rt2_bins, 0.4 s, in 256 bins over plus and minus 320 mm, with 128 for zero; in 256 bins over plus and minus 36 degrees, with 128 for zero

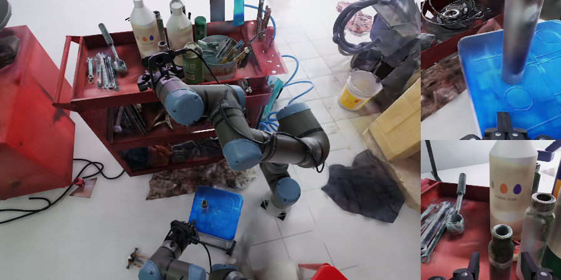R 567 -179 754, 79 -45 -42, -50 -87 0, 48. L 271 68 265, 6 -73 -68, -100 -7 -1, 0. Camera 102 184 1296, 28 -41 -87, -82 -57 0

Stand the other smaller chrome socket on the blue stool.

0 133 125 125 128 128 129 233 128 128 128 128 128 128 254
